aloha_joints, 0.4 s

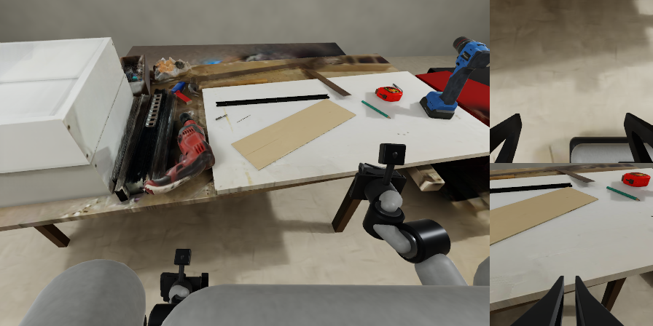R joints 35 34 8 -149 28 28 20, 479 -236 67, 96 -7 -26, -8 -100 -1, 10. L joints 42 20 2 -106 5 21 -2, 335 232 -288, 63 1 -77, 0 -100 -1, 89. Torso joints 584. Base. Camera 64 60 506, 70 0 -72, 1 -100 0
[0.732, 0.342, 0.042, -1.855, 0.092, 0.372, -0.027, 0.99, 0.615, 0.589, 0.132, -2.605, 0.495, 0.492, 0.341, 0.11, 0.584, 0.000, 0.000, 0.000]

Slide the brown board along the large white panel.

[0.732, 0.342, 0.042, -1.855, 0.092, 0.372, -0.027, 0.99, 0.615, 0.589, 0.132, -2.605, 0.495, 0.492, 0.340, 0.11, 0.584, 0.009, -0.003, 0.039]
